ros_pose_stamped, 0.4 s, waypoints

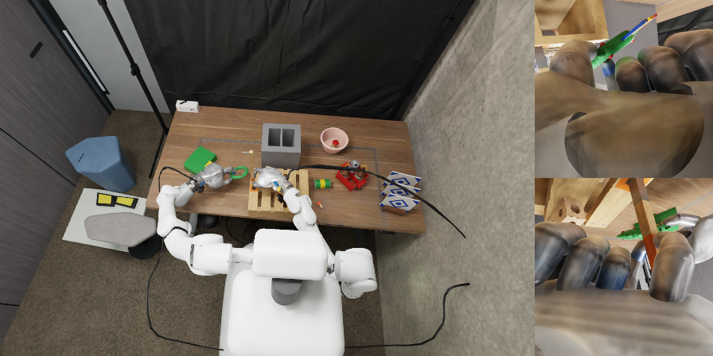R 459 139 174, -1 72 -69, -100 2 4, 11, tips -44 -159 215, -46 -192 218, -19 -163 136, 2 -167 131, 22 -172 125. L 503 250 118, 23 -71 -67, 80 -25 54, 10, tips -37 152 211, -41 189 216, -11 152 137, 10 155 132, 31 158 127. Camera -179 42 1379, 48 2 -88, 6 -100 1
right_pose: {position: {x: 0.4591, y: 0.1391, z: 0.1737}, orientation: {x: -0.636, y: 0.664, z: 0.289, w: 0.267}}
right_gripper: {position: 0.0106}
right_thumb: {thumb_x: -0.0438, thumb_y: -0.1593, thumb_z: 0.2149}
right_index: {index_x: -0.0460, index_y: -0.1924, index_z: 0.2179}
right_middle: {middle_x: -0.0186, middle_y: -0.1631, middle_z: 0.1364}
right_ring: {ring_x: 0.0015, ring_y: -0.1673, ring_z: 0.1310}
right_little: {little_x: 0.0220, little_y: -0.1717, little_z: 0.1254}
left_pose: {position: {x: 0.5027, y: 0.2495, z: 0.1180}, orientation: {x: 0.787, y: 0.466, z: -0.089, w: 0.396}}
left_gripper: {position: 0.0097}
left_thumb: {thumb_x: -0.0368, thumb_y: 0.1523, thumb_z: 0.2109}
left_index: {index_x: -0.0411, index_y: 0.1885, index_z: 0.2161}
left_middle: {middle_x: -0.0107, middle_y: 0.1522, middle_z: 0.1366}
left_ring: {ring_x: 0.0097, ring_y: 0.1551, ring_z: 0.1317}
left_little: {little_x: 0.0306, little_y: 0.1582, little_z: 0.1267}

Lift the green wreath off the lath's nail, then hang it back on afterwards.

right_pose: {position: {x: 0.4581, y: 0.1384, z: 0.1586}, orientation: {x: -0.636, y: 0.665, z: 0.289, w: 0.264}}
right_gripper: {position: 0.0000}
right_thumb: {thumb_x: -0.0442, thumb_y: -0.1584, thumb_z: 0.2154}
right_index: {index_x: -0.0460, index_y: -0.1923, index_z: 0.2179}
left_gripper: {position: 0.0000}
left_thumb: {thumb_x: -0.0369, thumb_y: 0.1520, thumb_z: 0.2111}
left_index: {index_x: -0.0408, index_y: 0.1877, index_z: 0.2159}
